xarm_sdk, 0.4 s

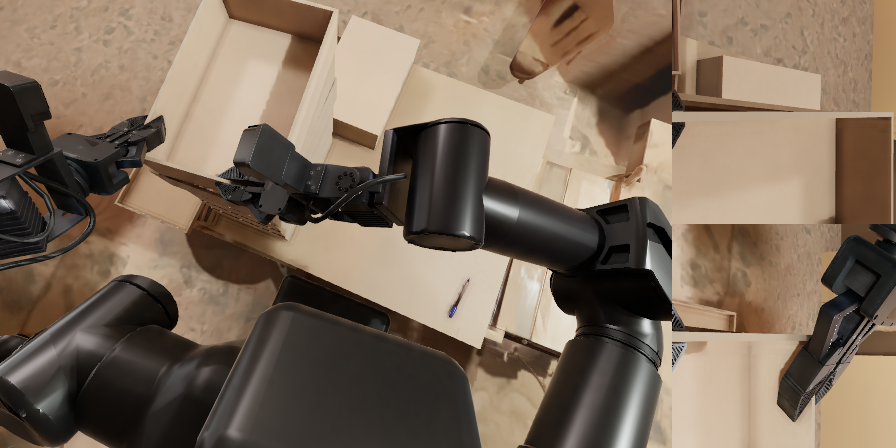R 235 248 479, -10 85 -51, 99 11 0, 6. L 282 408 473, 79 8 -61, 10 -99 0, 6. Camera 157 29 951, 18 7 -98, 39 -92 0
right.set_servo_cartesian([234.9, 248.2, 478.5, 179.7, -59.2, 96.7])
right.set_gripper_position(50)
left.set_servo_cartesian([281.6, 407.6, 473.0, 179.8, -52.5, 5.9])
left.set_gripper_position(48)

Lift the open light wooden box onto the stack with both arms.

right.set_servo_cartesian([232.9, 246.7, 478.7, 180.3, -58.8, 96.5])
right.set_gripper_position(295)
left.set_servo_cartesian([277.8, 411.6, 470.8, 179.8, -51.8, 7.0])
left.set_gripper_position(295)
